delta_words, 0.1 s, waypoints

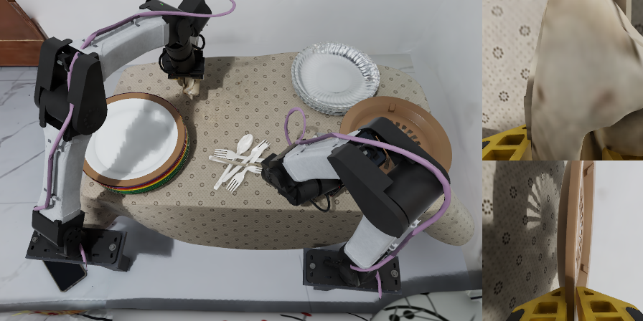R 261 703 313, 84 29 46, 25 -96 14, 6. L -139 721 578, 0 97 23, 100 1 -1, 32. Camera 784, 0 91 42, 100 0 0

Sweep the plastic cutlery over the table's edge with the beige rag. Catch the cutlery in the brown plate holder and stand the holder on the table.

R left 28 near 4 ccw 5 tipleft 1 close 6 L right 7 up 2 near 3 cw 5 close 32
